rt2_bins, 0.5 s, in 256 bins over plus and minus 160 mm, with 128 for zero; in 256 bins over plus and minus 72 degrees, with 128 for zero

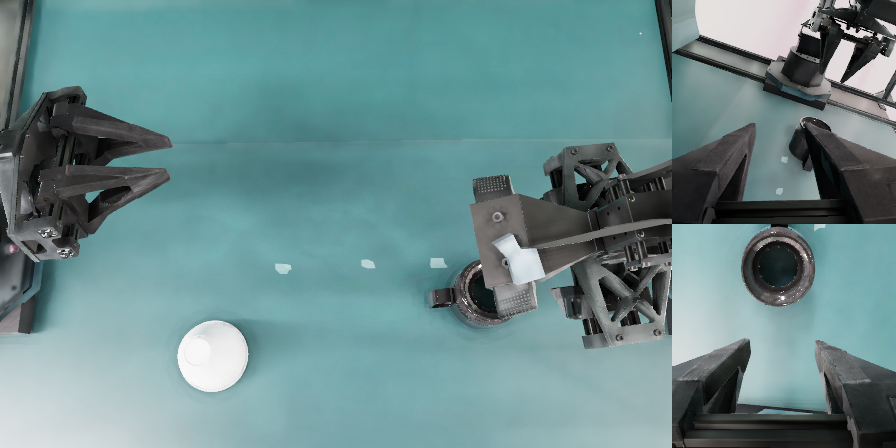R -38 -183 176, 1 12 -99, 99 13 2, 39. L 42 164 236, 14 -99 3, -94 -12 33, 29. Camera -139 5 690, 26 1 -97, 0 -100 -1

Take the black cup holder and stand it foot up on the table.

1 128 128 128 128 128 128 107 128 128 128 128 128 128 143
